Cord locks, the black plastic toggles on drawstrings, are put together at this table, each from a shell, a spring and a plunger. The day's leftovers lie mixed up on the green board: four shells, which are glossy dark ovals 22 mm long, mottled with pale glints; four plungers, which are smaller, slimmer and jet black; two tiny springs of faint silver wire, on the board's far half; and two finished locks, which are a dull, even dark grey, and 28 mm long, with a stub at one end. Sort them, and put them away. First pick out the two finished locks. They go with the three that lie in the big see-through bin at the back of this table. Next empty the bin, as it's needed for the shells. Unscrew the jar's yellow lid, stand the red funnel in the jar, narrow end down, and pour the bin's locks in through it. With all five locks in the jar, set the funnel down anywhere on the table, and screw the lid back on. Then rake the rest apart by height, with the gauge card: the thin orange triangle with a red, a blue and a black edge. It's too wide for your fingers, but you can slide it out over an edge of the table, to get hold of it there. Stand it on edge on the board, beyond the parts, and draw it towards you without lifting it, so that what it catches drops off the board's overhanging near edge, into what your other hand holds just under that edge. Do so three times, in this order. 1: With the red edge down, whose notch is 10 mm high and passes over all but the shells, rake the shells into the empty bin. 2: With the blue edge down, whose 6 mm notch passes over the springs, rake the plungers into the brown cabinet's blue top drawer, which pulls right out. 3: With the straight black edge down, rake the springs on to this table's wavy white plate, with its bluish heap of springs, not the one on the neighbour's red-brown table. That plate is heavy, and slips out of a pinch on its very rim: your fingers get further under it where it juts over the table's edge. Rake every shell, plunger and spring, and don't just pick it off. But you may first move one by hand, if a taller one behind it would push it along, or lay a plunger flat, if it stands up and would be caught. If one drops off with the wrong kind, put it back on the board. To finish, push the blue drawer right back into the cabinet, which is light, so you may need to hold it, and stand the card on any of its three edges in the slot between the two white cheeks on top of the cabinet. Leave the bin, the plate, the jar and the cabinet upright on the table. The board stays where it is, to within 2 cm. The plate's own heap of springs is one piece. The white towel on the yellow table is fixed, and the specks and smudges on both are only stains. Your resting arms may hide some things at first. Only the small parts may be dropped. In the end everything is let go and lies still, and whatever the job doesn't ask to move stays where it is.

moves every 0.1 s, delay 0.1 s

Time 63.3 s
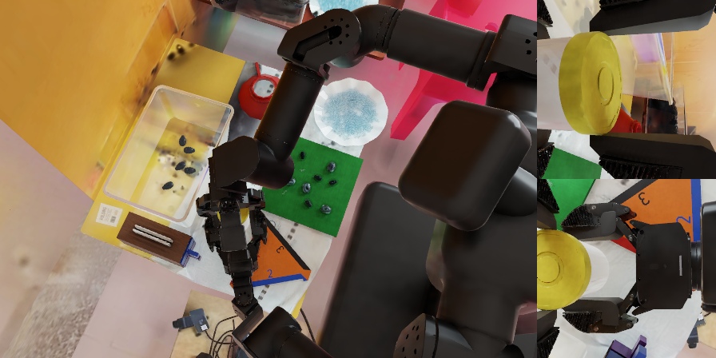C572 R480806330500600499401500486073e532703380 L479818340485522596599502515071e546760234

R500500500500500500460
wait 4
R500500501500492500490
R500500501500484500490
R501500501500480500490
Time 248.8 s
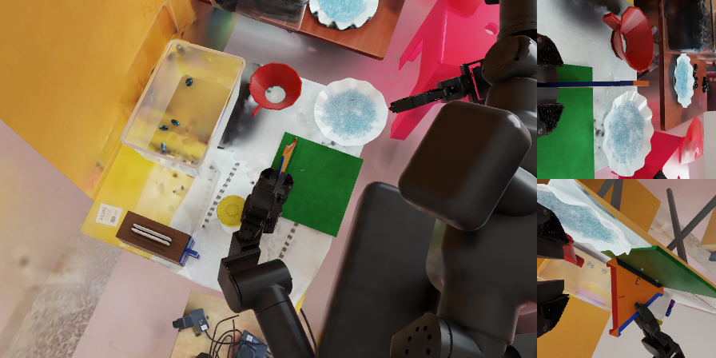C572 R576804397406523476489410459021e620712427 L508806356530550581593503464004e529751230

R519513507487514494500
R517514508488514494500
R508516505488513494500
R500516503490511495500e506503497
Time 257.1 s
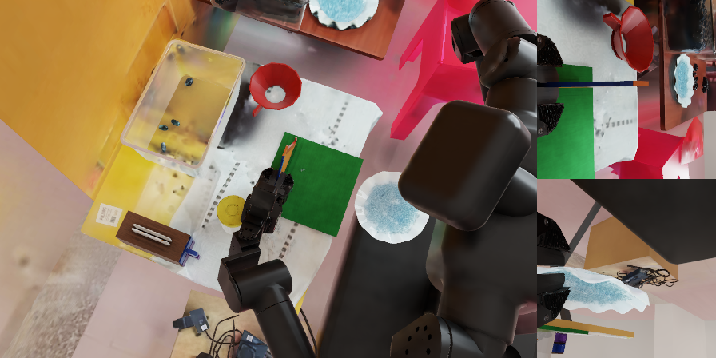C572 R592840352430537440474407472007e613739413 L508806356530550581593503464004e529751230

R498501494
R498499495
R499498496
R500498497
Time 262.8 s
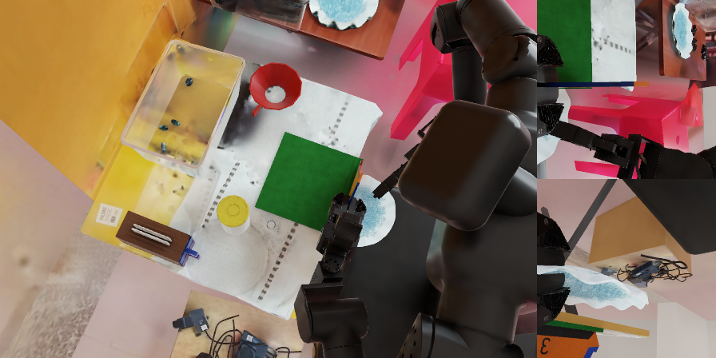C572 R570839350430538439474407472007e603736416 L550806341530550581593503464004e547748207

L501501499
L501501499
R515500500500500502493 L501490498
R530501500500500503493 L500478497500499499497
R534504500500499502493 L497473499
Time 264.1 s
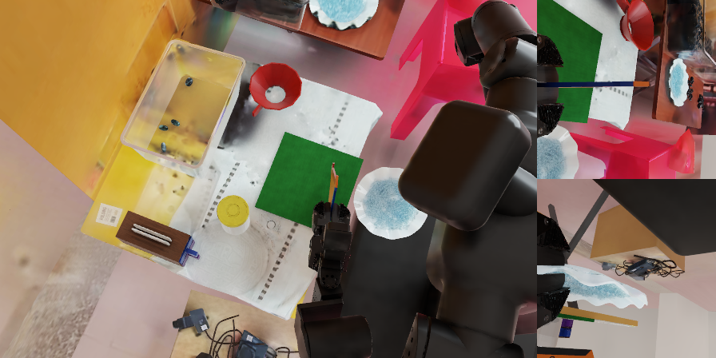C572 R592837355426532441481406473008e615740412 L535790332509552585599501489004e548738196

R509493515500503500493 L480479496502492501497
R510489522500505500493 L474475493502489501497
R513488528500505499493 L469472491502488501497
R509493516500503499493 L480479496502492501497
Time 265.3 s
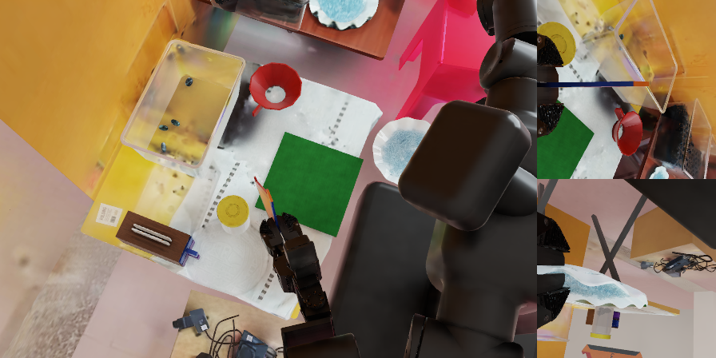C572 R603823383417531455477405477008e623726419 L502774320468552579593502537004e549730189

R490491524500510500493 L464484499503487501497
R481494518500511500493 L463487499503487501497
R471498514500513500493 L460488500503486502497
R468499510500512500493 L462489500503487502497
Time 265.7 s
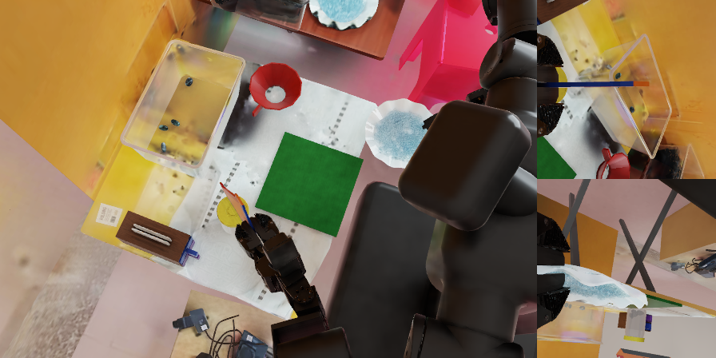C572 R598820391411532469473406481008e624722422 L487771317452551571584502554004e549736193

R469499510500512500493 L462490501503487502497
R469499511500512500493 L460492502502487502497e498524527
R468499510500512501493 L461493503503487501497e497524529
R468498511500512501493 L460492502503486502497
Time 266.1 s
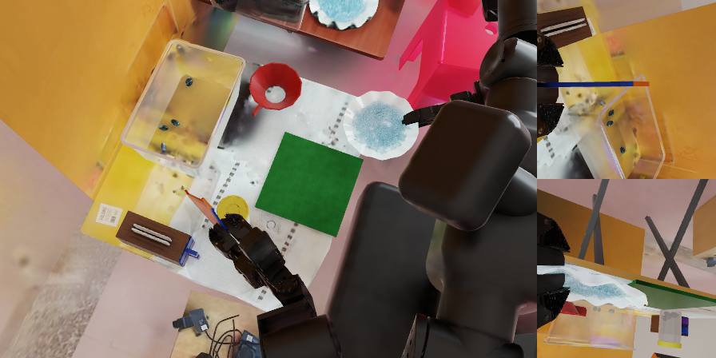C572 R585820395407532484470406486008e622721423 L473772316440551561572503569004e548744202

R469499510500512500493 L460492501503486502497
R469499510500512500493 L462493502503487502497
R474501508500510500493 L461493502503487502497
R478503506500508500493 L462494502502487501497
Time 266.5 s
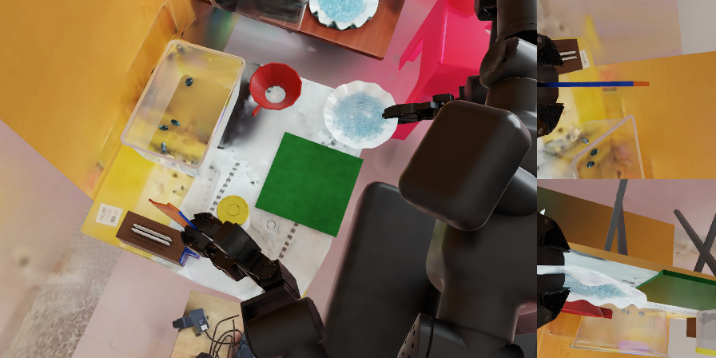C572 R573820399405532500468406491008e620721423 L457772315428549549557503582004e546751213

R483504505499506500493 L465493502502488501497
R488503504499504500493 L475492503503492502497
R495504502 L483498502503495502497
R498505501 L487504501502496501497
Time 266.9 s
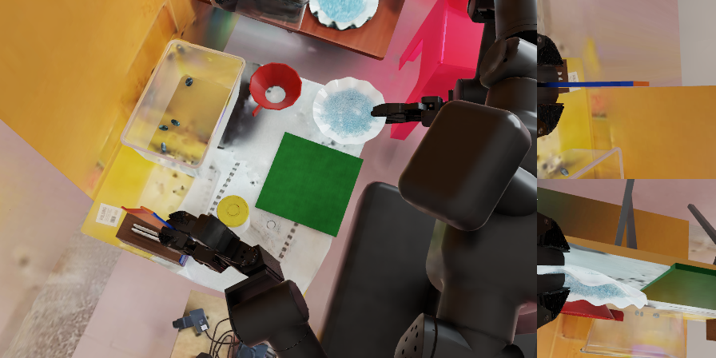C572 R567822400406532507468406494008e619722423 L446773314421548538545503589004e543755222

R500505501 L489505502502496501497
R501504502 L490502503502497501497
R501504501500500499493 L492500503502498501497
R501503502 L492498503502498501497
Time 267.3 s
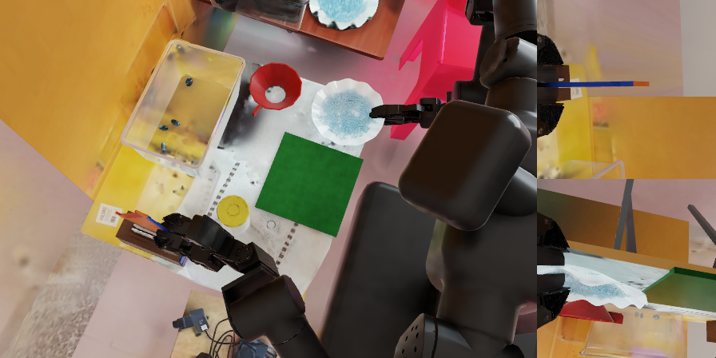C572 R567823400406532507468406494008e618724422 L443778314420549535541503591004e543756225

R501503501 L493497503503498501497
R501503501 L493497502503498502497
R501504501 L493498502502498502497
R501503501 L495498502
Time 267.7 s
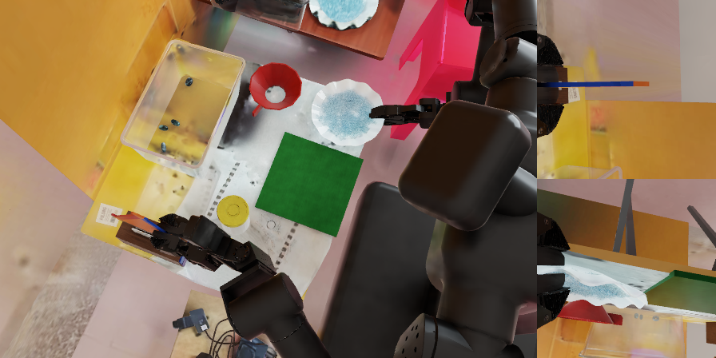C572 R567824400406532507467406494008e618724422 L441780314419548533539503592004e543757226

R501502501500501499515 L496495503
R501501501500501499515 L496492502
R501501501500501499512 L496491503
R502502502500501499505 L496491503
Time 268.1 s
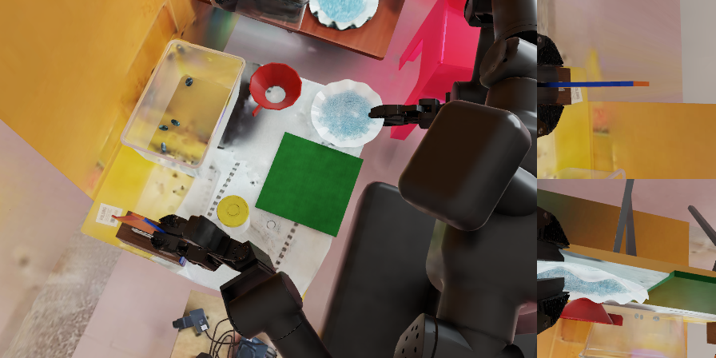C572 R566824400406532507467406494018e618725422 L441782314418548532539503592004e544757226

R502502502 L497491502
R503503501 L497492502
R503503501 L497492502
R503503501 L497492502
R503502502 L497491502
R503502502 L497491502
R502502501 L497493502
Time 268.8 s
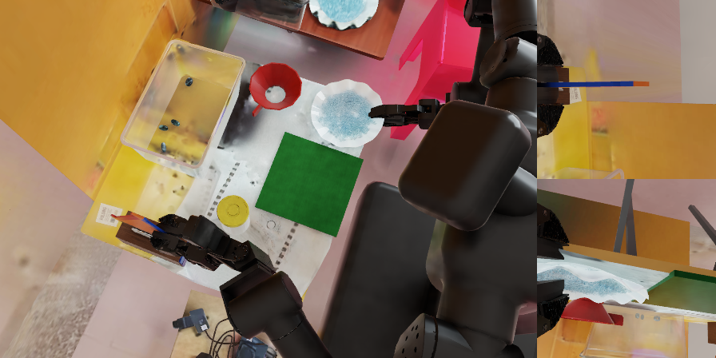C572 R566824400406532508468406494020e618725422 L440781314418548533539503592004e543757226

R502502502 L497493502
R502502502 L498493502
R502502501 L498494501
R502502501 L498494501
R502502501 L498494501
R502502501 L498494501
R502502501 L498494501
R502501501 L498495501
L499497501
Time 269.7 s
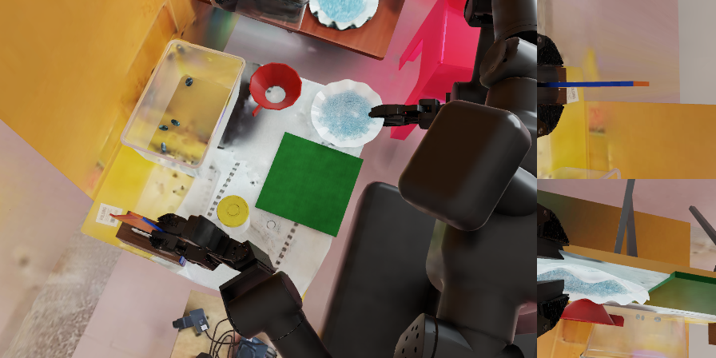C572 R566824400406532508467406494020e618725422 L440780314418547533538502592004e543757226

L499498501
L499498501
L499498501
L499498501
L499498501
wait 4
R507498499 L500502499
R514495498 L500504498
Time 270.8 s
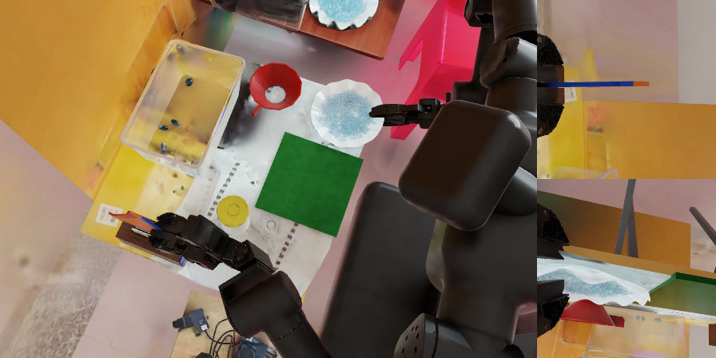C572 R567824400406533508467406494020e618724422 L440779315418546533538502592004e543757226

R518494498 L500506498
R517494498 L500507497
R521493498 L501506498
R524492498 L501507499
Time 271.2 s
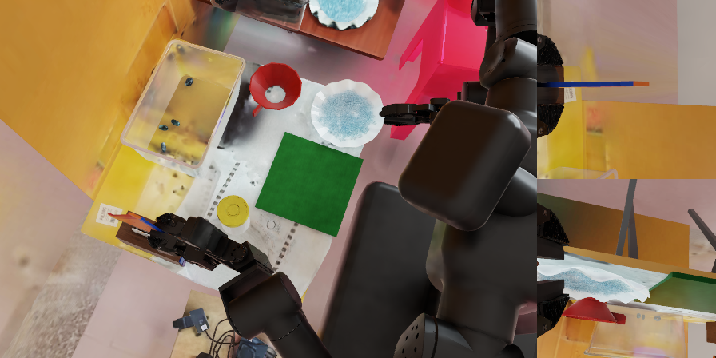C572 R574822400406533508467406494020e620723422 L439780314418546533538501592004e544757226

R518495499 L501506500
R514495498 L501505499
R512494498 L502504500
R513496499 L502504500
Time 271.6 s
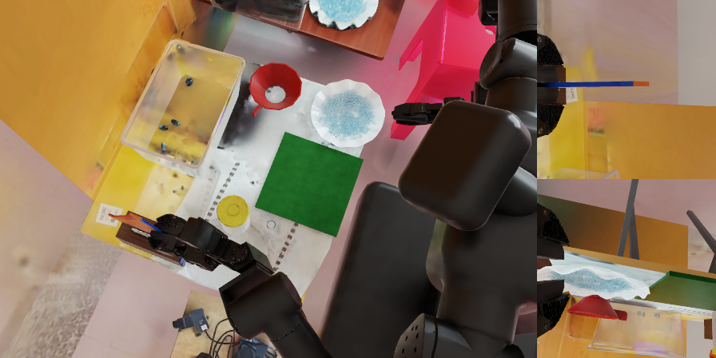C572 R581819399406533508467406494020e622722422 L439781314418546533538501592004e544757226

R510497499 L501504500
R508497499 L501504499
R508497500 L501504499
R507497500 L501504500
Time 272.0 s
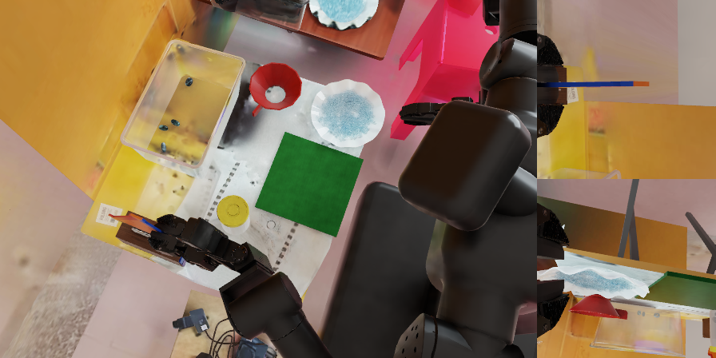C572 R585818399406533508467406494020e624721422 L439782314418546533538501592004e544757226

R504498500 L501506500
L502508500
L502507500
L502505500
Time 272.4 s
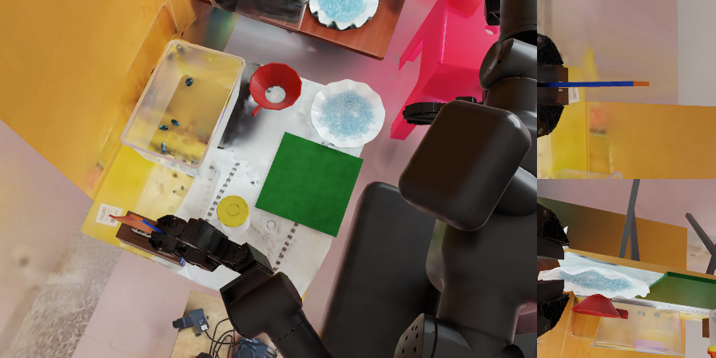C572 R587817399406533508466406494020e624721422 L439783314418546533538501592004e544757226

L501502500
L501502500
L501502500
L502502500
L502502500
L501502500
L501502500
L501502500
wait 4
L500504500500500499497
L499507501499500498497
L499508501
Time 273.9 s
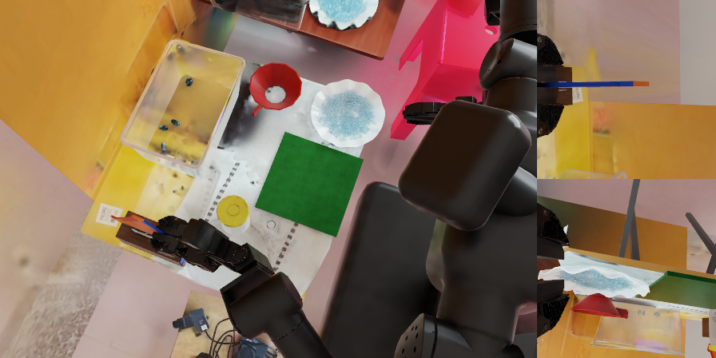C572 R586817399406533508467406494020e624721422 L439785314418547533538502592004e544757226

L499506501
L499506501500500499497
L499507501500500498497
L499505501
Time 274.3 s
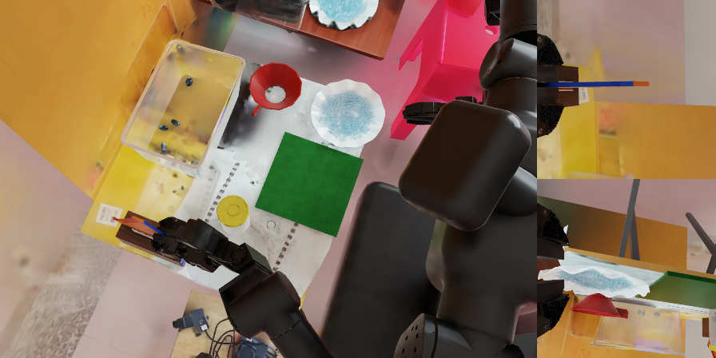C572 R586817399406533508467406494020e624721422 L439789314419549533538502592004e544757227

L499501501500500499523
L500501500500500499523
L500500500500500500519
L499500500500499500508
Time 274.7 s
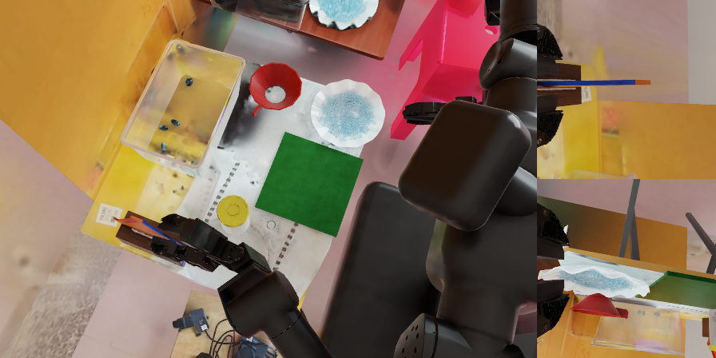C572 R586817399406533508467406494020e624721422 L439789315420550533539501592021e544757227

hold
hold
hold
hold
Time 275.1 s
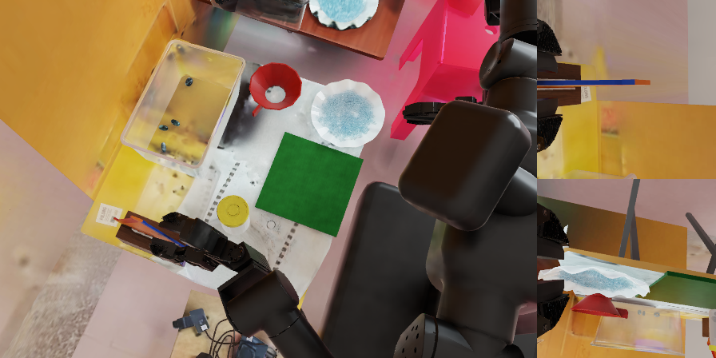C572 R586817399406533508467406494020e624721422 L439789315420550532538501592026e544757227

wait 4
L512492495
L524485490
L521487491
L526484489
L535476485
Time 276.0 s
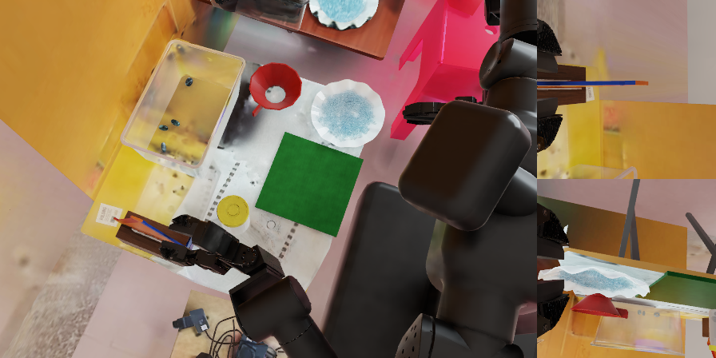C572 R586817399406533508467406494020e624721422 L447784312419550532538501593026e548757223

L542468483
L544466481
L526479489
L508494497
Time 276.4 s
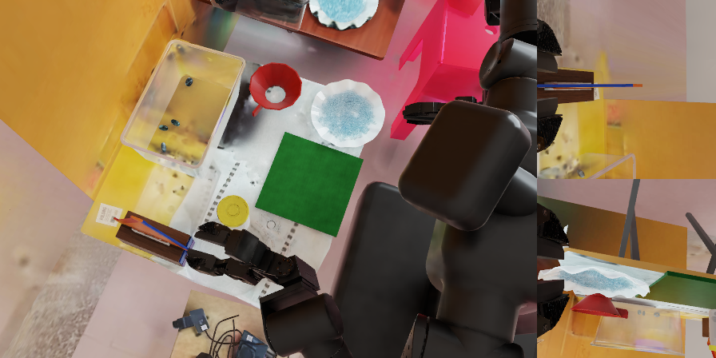C572 R586817399406533508467406494020e624721422 L462773305419550532538501593026e556756215

hold
hold
hold
hold
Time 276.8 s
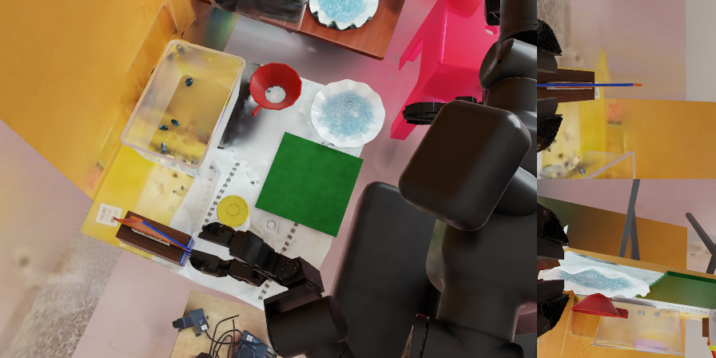C572 R586817399406533508467406494020e624721422 L463772305420550532538501593026e557755215

hold
hold
hold
hold
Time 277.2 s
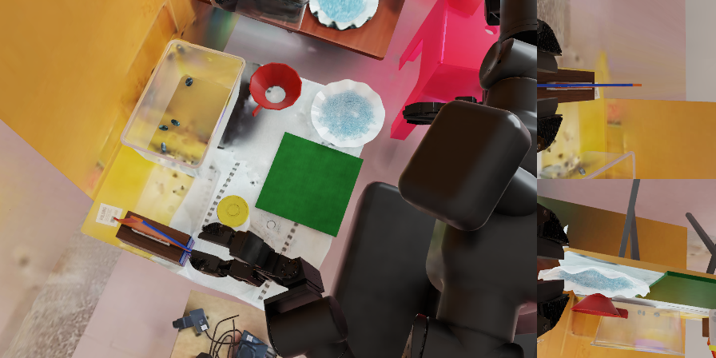C572 R586817399406533508467406494020e624721422 L463772305419550532538501593026e557755215

hold
hold
hold
hold
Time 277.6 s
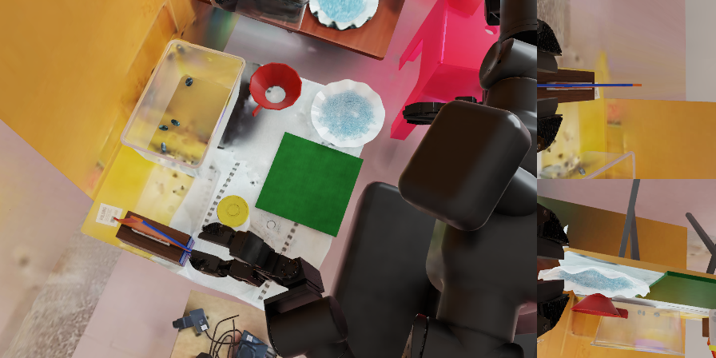C572 R586817399406533508467406494020e624721422 L463772305419550532538501593026e557755215

done
